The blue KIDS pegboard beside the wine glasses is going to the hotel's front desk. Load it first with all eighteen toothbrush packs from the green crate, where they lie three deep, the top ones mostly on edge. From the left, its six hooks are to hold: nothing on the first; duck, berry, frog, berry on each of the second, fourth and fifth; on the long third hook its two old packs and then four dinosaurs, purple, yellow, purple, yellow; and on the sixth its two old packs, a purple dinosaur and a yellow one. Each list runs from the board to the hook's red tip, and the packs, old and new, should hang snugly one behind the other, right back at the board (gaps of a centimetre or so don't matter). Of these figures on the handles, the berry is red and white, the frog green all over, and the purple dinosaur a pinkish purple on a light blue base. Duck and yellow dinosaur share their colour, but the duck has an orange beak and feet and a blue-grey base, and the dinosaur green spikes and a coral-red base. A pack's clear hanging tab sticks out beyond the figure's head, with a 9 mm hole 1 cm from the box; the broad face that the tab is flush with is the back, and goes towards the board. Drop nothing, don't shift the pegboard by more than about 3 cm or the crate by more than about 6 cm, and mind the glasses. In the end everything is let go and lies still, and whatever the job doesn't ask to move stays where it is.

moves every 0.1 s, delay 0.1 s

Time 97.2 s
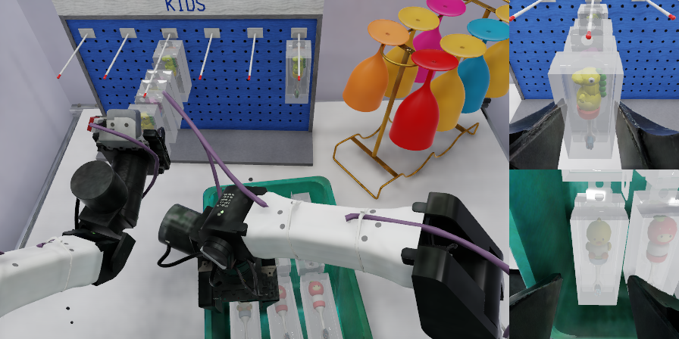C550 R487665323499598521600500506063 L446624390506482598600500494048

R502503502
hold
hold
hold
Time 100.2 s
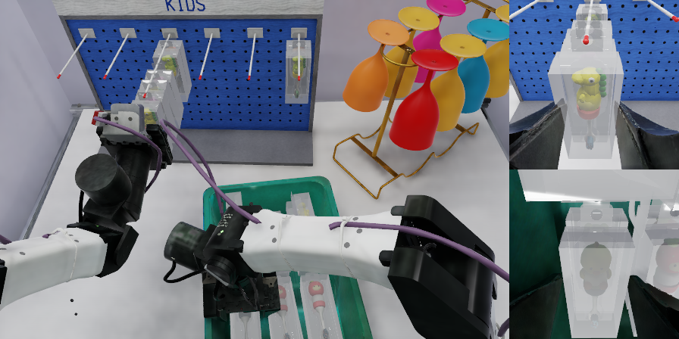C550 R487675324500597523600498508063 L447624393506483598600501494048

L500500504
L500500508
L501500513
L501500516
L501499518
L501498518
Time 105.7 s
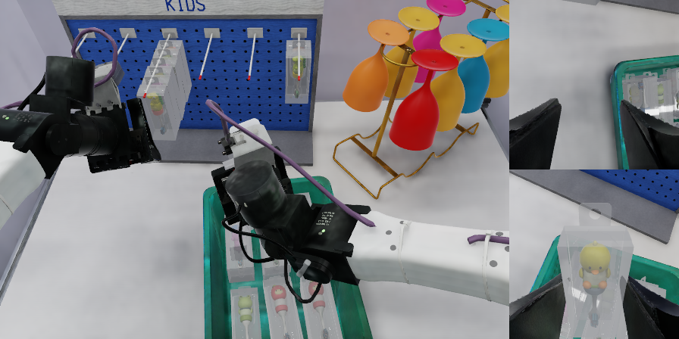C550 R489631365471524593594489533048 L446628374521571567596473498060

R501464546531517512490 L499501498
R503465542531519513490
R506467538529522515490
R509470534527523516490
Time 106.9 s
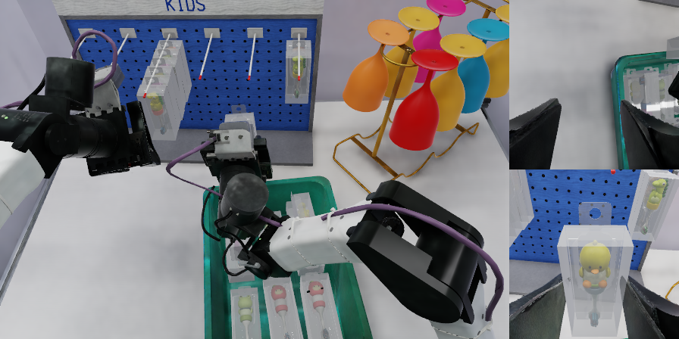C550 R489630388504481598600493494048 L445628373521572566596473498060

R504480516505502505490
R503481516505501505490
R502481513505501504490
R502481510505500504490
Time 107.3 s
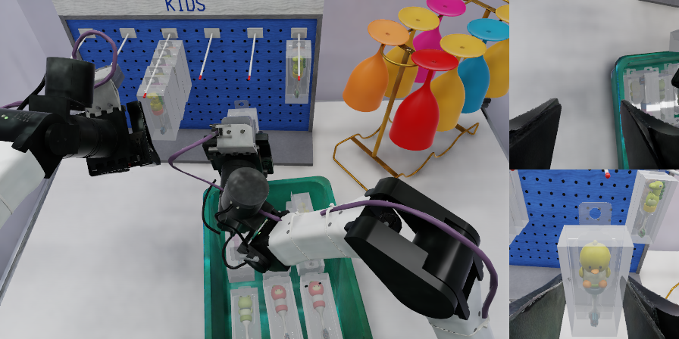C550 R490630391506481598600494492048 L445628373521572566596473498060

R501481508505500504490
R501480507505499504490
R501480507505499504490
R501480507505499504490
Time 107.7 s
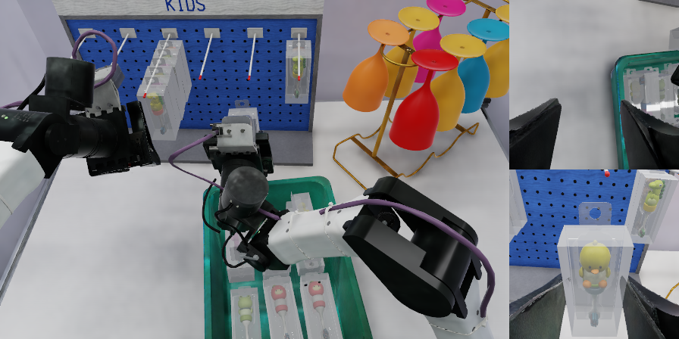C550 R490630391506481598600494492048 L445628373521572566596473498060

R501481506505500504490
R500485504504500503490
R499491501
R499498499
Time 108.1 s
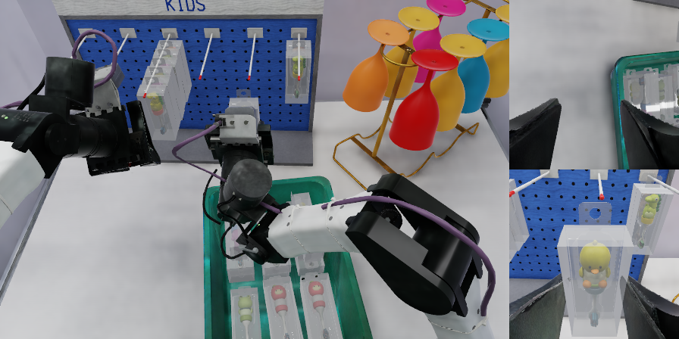C550 R490624393507477597600499492048 L445628373521572566596473498060

hold
R499503499
R500503499
R500503499
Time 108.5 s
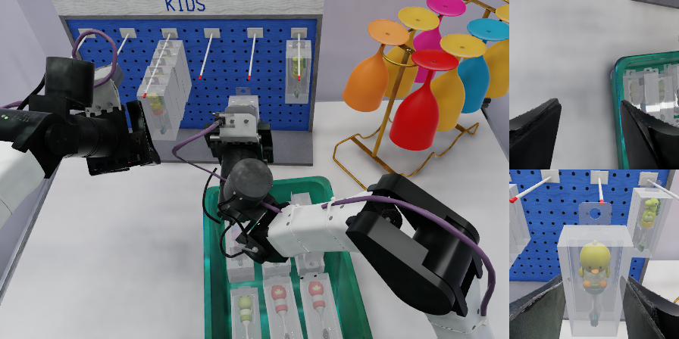C550 R490624393507476597600498492048 L445628373521572566596473498060

R500503499
R500503499
R500503500
R500503500
R500503500
R501503505
R503503510
R504503513
R505502515
R504500515
R501499514
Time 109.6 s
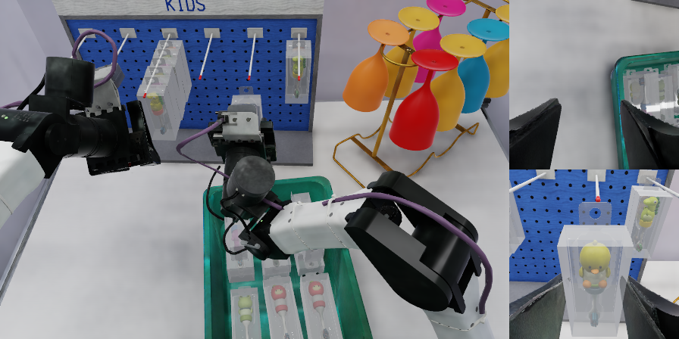C550 R492626396507477597600496491048 L445628373521572566596473498060

R500497513
R500496513
R501497511
R500496509
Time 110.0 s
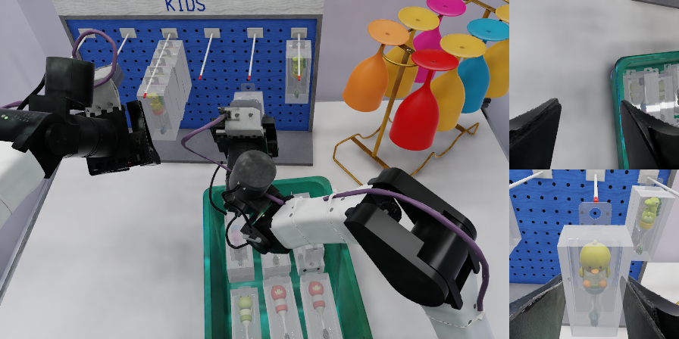C550 R493626399507477597600496492048 L445628373521572566596473498060

R499497506
R499496504
R499496504
R499496503
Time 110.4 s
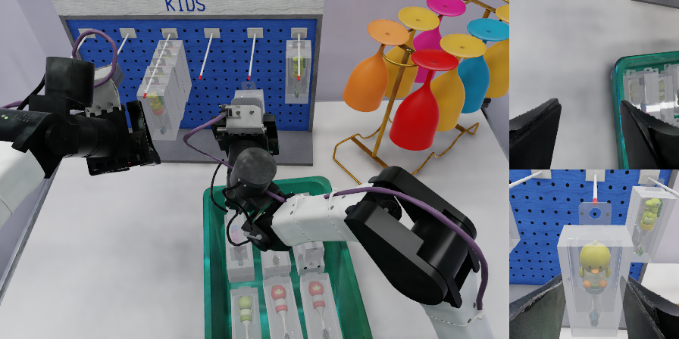C550 R493626399507477597600496492048 L445628373521572566596473498060

R500496503
R500498502
hold
hold
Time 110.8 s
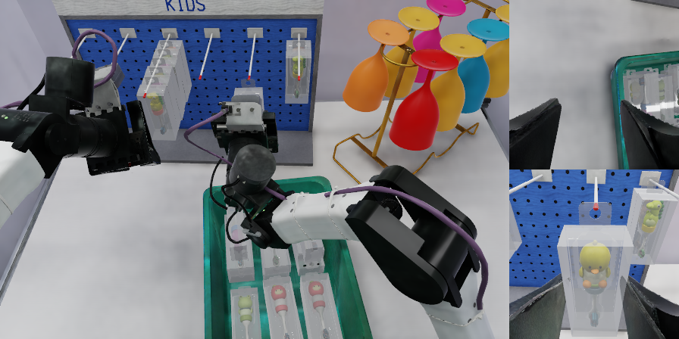C550 R493625400507477597600498492048 L445628373521572566596473498060

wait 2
R501499503
R501499506
R501499506
R500501504
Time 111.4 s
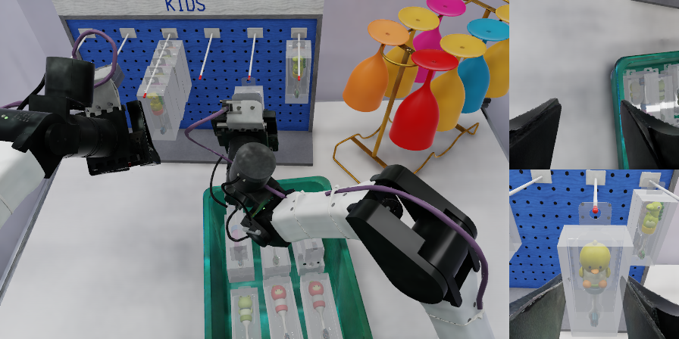C550 R493625401507477597600498492048 L445628373521572566596473498060

R500502502
R499502500
hold
hold
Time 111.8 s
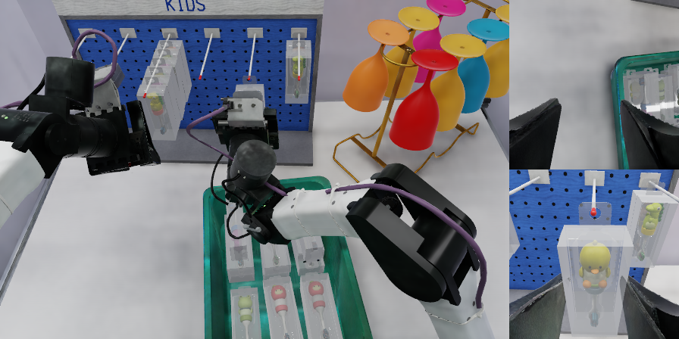C550 R493625402507477597600498492048 L445628373521572566596473498060

hold
R499501503
R500502506
R500502506
R501502504
R501500502
hold
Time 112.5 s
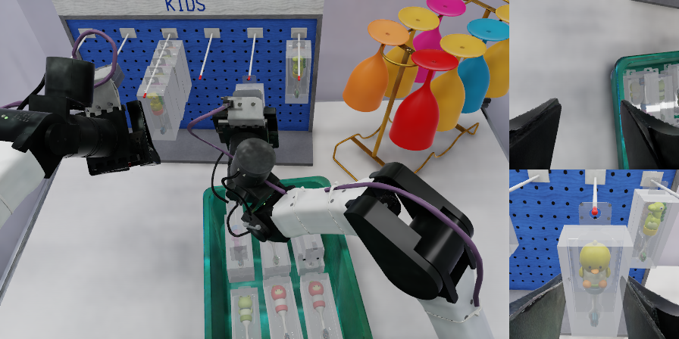C550 R493626403507477597600497492048 L445628373521572566596473498060

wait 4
R499501504499499500490
R499501508
R499502514
R500503516
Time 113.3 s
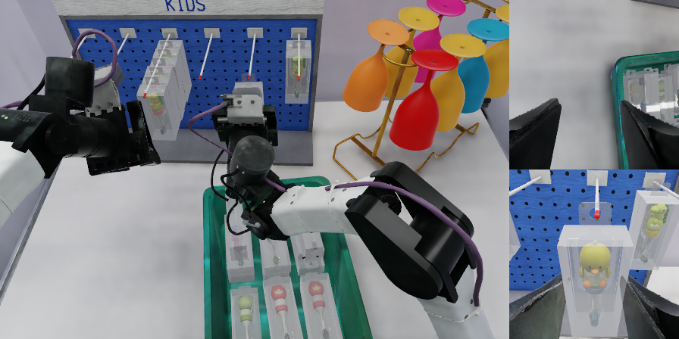C550 R493625405506477597600498493048 L445628373521572566596473498060

R500505515
R500504512
R500502510
R500501509
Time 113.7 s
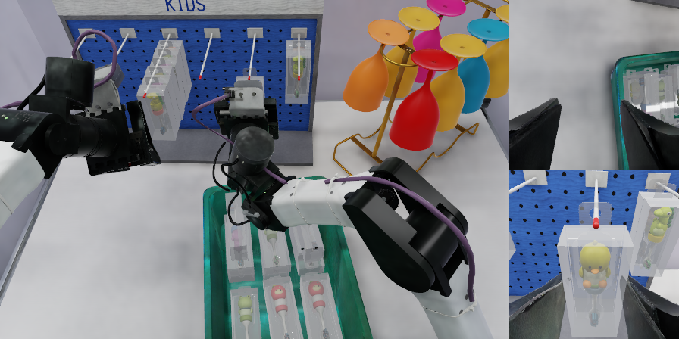C550 R493626410506478597600498493048 L445628373521572566596473498060

R501500509
R502501509500500500490
R502502507
R501502504
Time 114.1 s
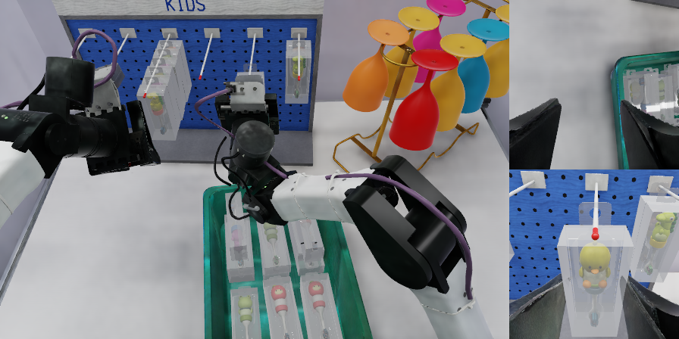C550 R494625412506477597600498493048 L445628373521572566596473498060

R500502501
hold
hold
hold
R500501500500501500519
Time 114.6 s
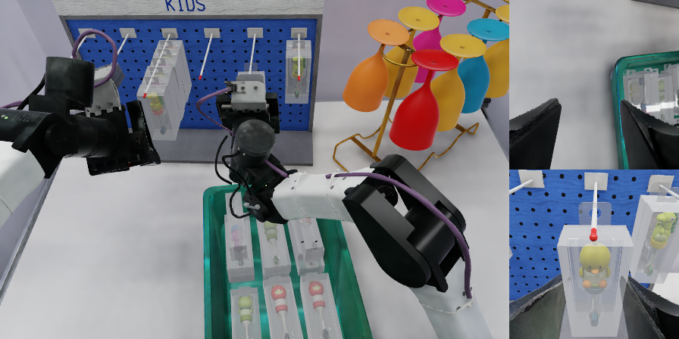C550 R494626412506478597600498493048 L445628373521572566596473498060

R500501500500501500519
R500500500500500500516
hold
hold
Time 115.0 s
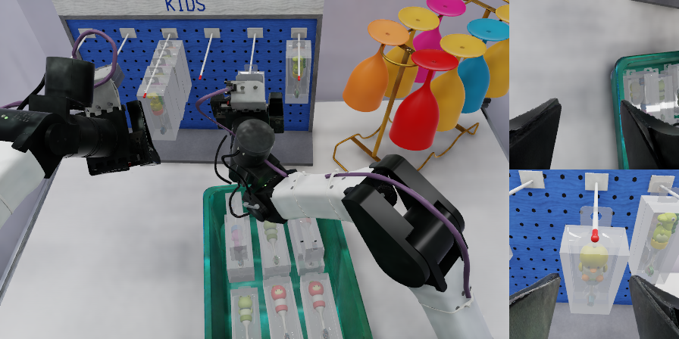C550 R493626412506478597600498493066 L445628373521572566596473498060

hold
hold
R500501487
R499502475
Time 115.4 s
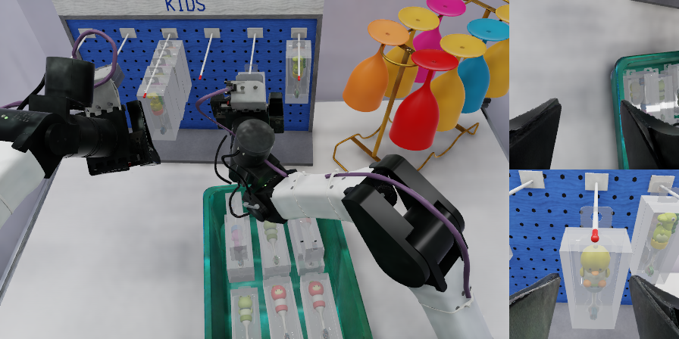C550 R493626412506478597600498493066 L445628373521572566596473498060

R499503463
R500496455
R508482451501501503500
R519472453501501505500
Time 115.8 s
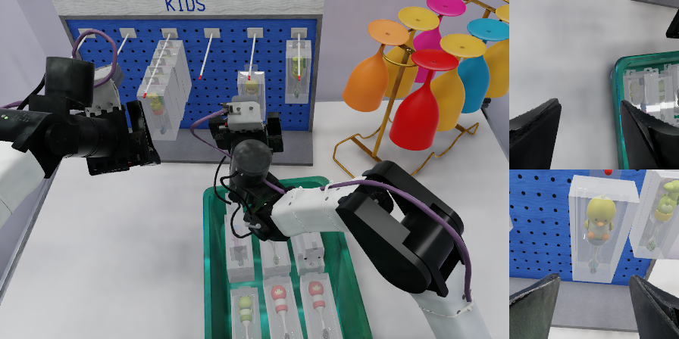C550 R492633401503482598600493496066 L445628373521572566596473498060

R535471460498502505500 L512506502497499502500
R543474466495502505500 L524513505494498504500
R544482471492502504500 L532518507491497505500
R545491474489501502500 L538521504489496506500
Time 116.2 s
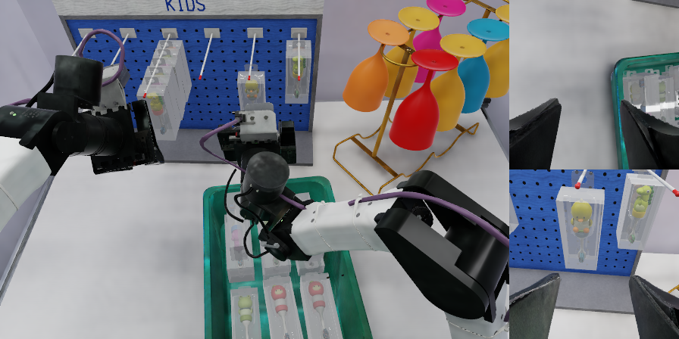C550 R500625391503484599600497496066 L451630375520574564597476497060

R547499477487500500500 L534520500487494507500
R549505478486500499500 L532518497487493508500
R536508484488500498500 L521512495490493506500
R533509483488499498500 L520515492489493507500
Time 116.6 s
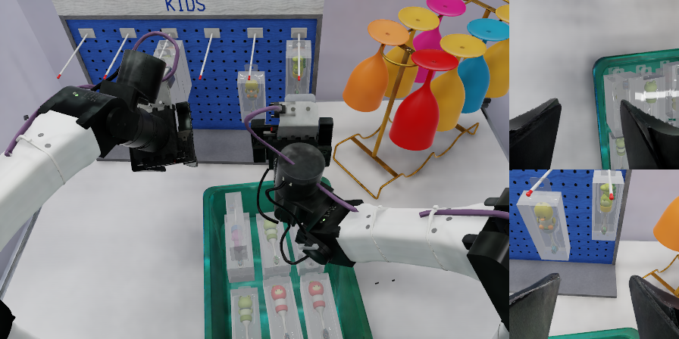C550 R514621385505493600600500495066 L463635377515581557598481500060

R533512481487498497500 L521517489488493508500
R541515477484498496500 L528518490486494509500
R535510481488499497500 L524517489488496508500
R535508480488498498500 L520520488488496508500
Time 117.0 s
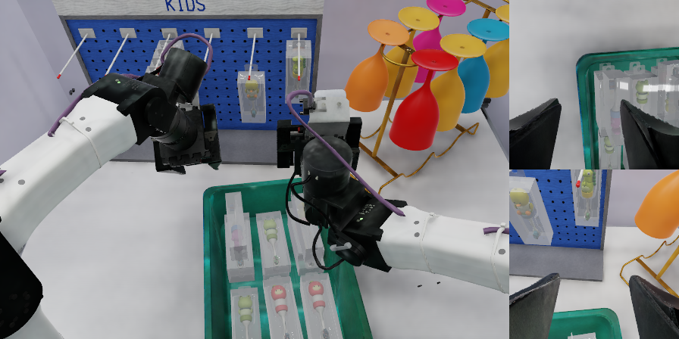C550 R524619379503503600600500497066 L473639376509587549599488504060

R535514479486498497500 L517521488488495509500
R542519476483497496500 L523521490488495510500
R533515480487499497500 L519519489490496508500
R533514479487498497500 L513522487491497508500
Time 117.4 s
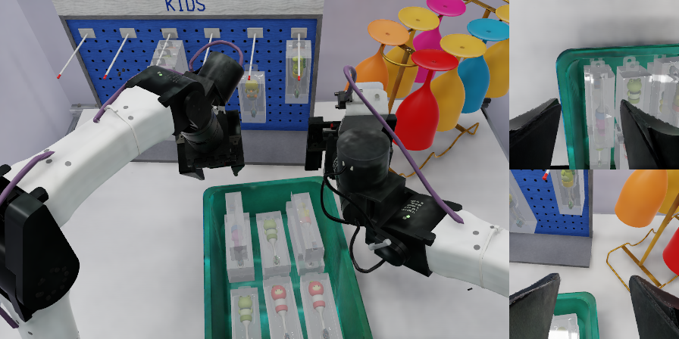C550 R533617374502511599600500498066 L480644377504590543600493505060

R533519478486497496500 L506522487492496508500
R541521476483497495500 L508523490493496508500
R534516479487498497500 L507520492494497507500
R531514477487498497500 L504515490495498506500
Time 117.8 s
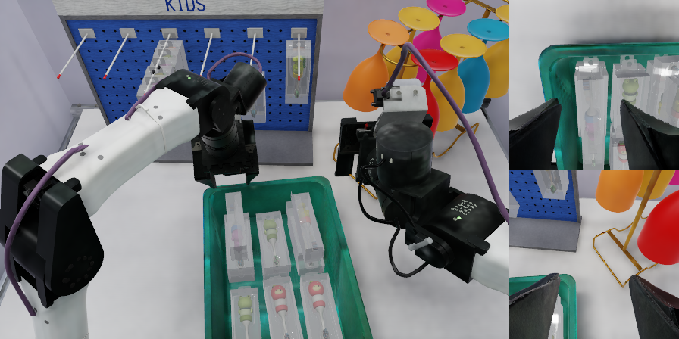C550 R545618368500521598600500500066 L484650376500593538600497507060

R530515477485497497500 L498506490496498504500
R538514476484497497500 L496501492498498504500
R530507480488498499500 L496501492498498504500
R528500479489496500500 L496501492498498504500
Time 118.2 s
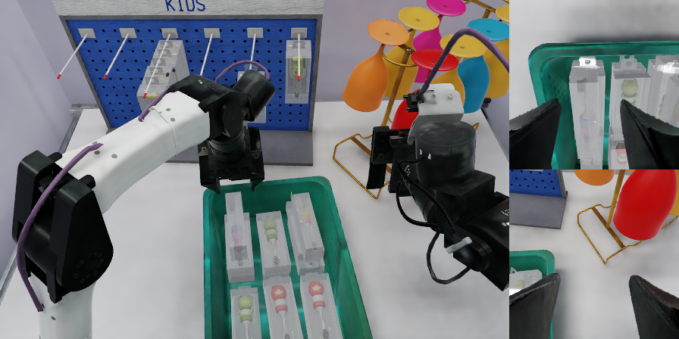C550 R555621363501533594600499499066 L484651375499593537600498508060

R527500478489495499500 L497501493498499503500
R533501477488495498500 L498501494
R527500480490496498500 L499501497
R519500481491494498500
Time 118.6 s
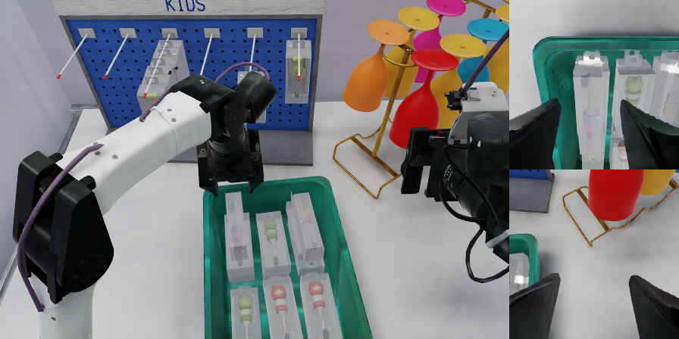C550 R566619357500542591600501500066 L483651373496593535600501509060

R513501484492493498500
R515501485492494498500
R514501487494495498500
R510498488495495498500
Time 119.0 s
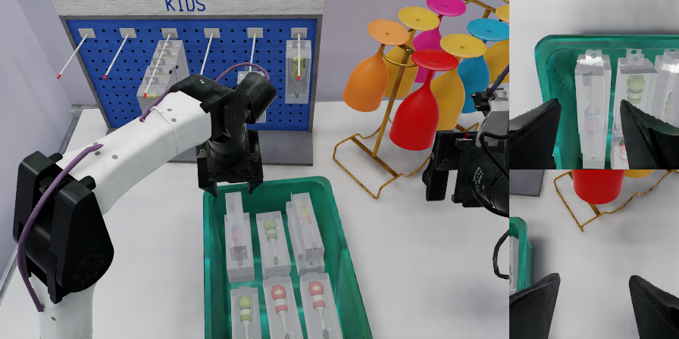C550 R570620354498548588600501501066 L483651373496593535600501509060

R507498490497495498500
R507497491497496498500
R507496493498497498500
R507496493498497498500
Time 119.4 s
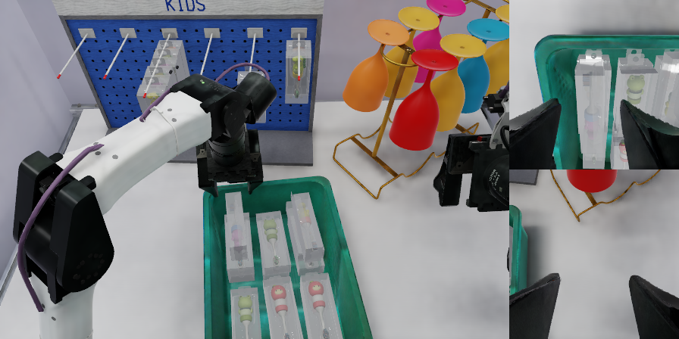C550 R573620351497552585600502503066 L483651373496594535600501509060

R507495494499497498500
R505496495
R502496497
R500496498
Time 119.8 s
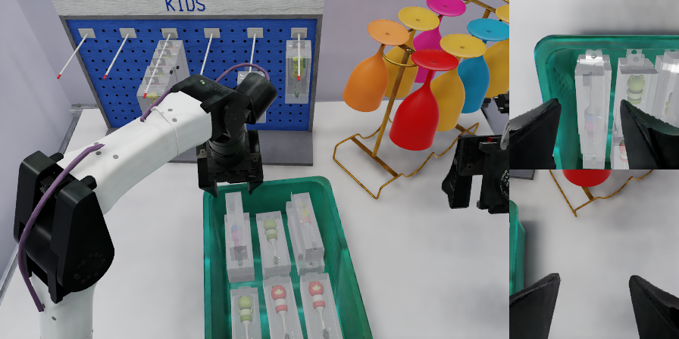C550 R575620350496554584600502504066 L483651373495594535600501509060

R500495499
R501495499
R501494499
R501495499
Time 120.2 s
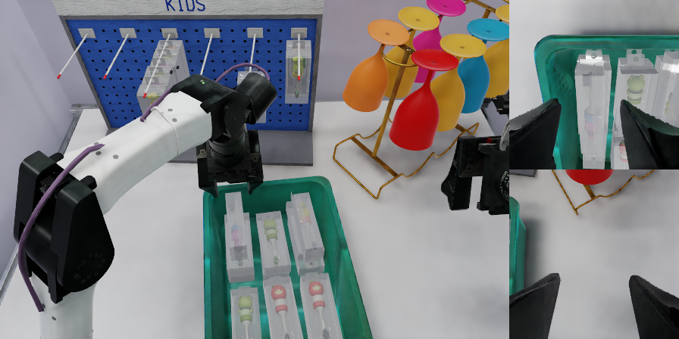C550 R575620350495554584600501505066 L483651373495594535600501509060

R501497500
hold
hold
hold
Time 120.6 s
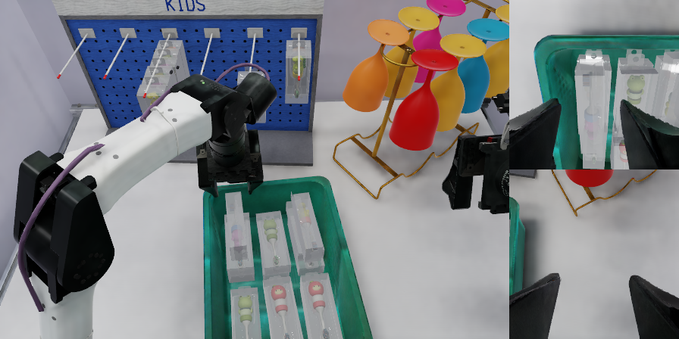C550 R575619350495553585600500506066 L483651373496594535600501509060

L502509501501500499500
L502517502502500499500
L502518502
L499522498
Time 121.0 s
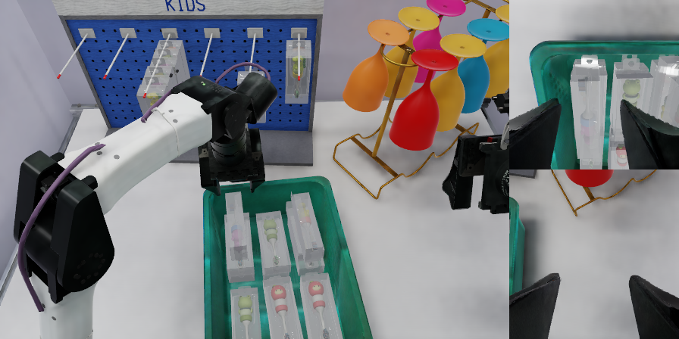C550 R575619350495553585600500506066 L484654375497593537600500509060

L499518497
L498519496
L496518494
L496515494
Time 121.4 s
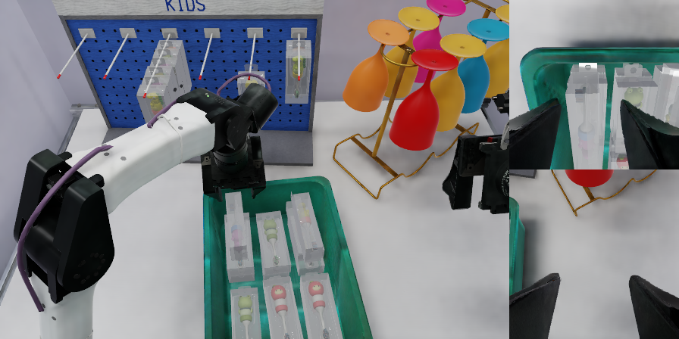C550 R575619350495553585600500506066 L484658375497593537600500509060

L496513494499500501500
L496512493
L496512493498500501500
L495511493
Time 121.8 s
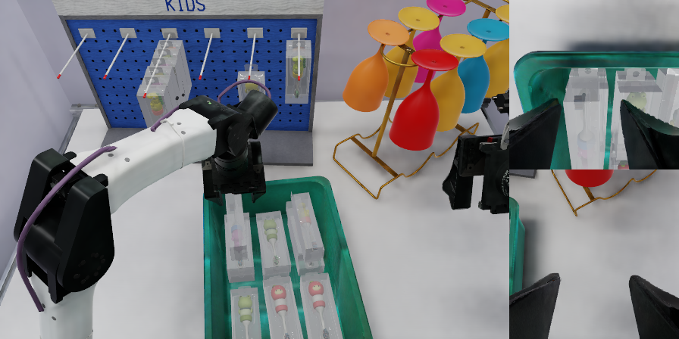C550 R575619350495553585600500506066 L484661375497593537600500509060

L495508493
L495507493
L495507492
L495507492
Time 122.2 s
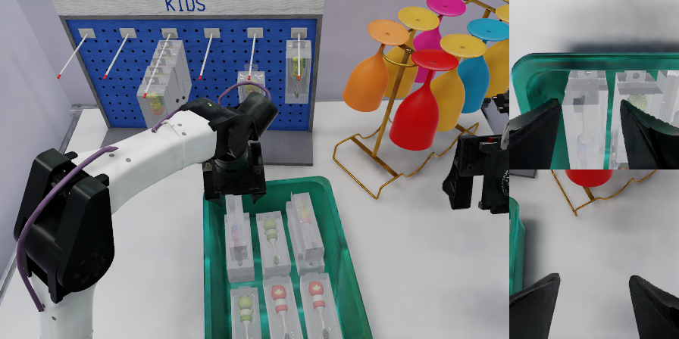C550 R575619350495553585600500506066 L484662374497593536600500509060

L495505493
L498500496
L499498498
L500496499
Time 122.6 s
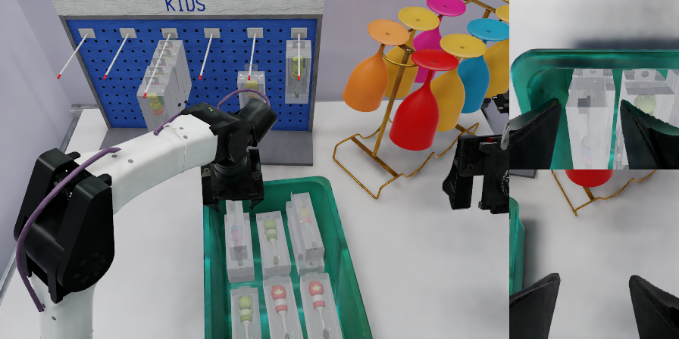C550 R575619350495553585600500506066 L483664373495594535600502509060

L500496499
L500496499
L500496499
L500496499
L500496500
L500498500
hold
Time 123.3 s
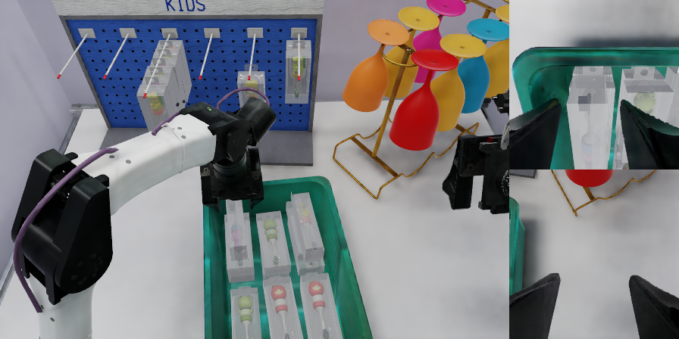C550 R575619350495553585600500506066 L483663373496593535600501509060

hold
hold
R500500500500500500516 L500501500500500501460
R500500500500500500516 L500501500500500501460
R500500500500500500512 L500501500500500501468
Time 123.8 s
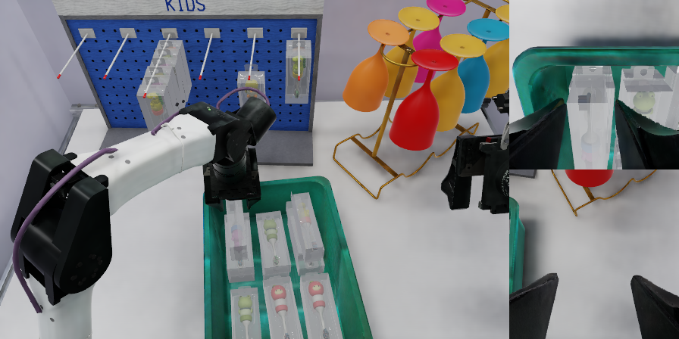C550 R575619350495553585600500506081 L483663373496593535600501509030

L500501500500500501488
L500500500500500501488
L500500500500500501488
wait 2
L497491498499500501490
L495482496498499502490
